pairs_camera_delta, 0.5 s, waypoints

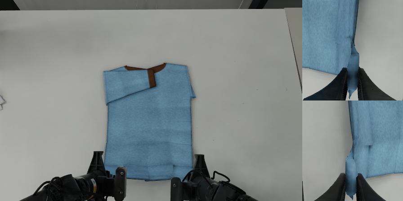R 110 233 755, -22 12 97, 2 -99 13, 12. L -124 227 758, 23 15 96, -2 99 -15, 12. Camera 891, 0 -33 -94

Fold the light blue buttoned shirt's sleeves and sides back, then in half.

R: position x=+0 y=+1 z=+1 rotation rx=-0.2 ry=+0.2 rz=-0.2 grip=-12 | L: position x=+0 y=+1 z=+0 rotation rx=-0.1 ry=+0.0 rz=+0.3 grip=-12
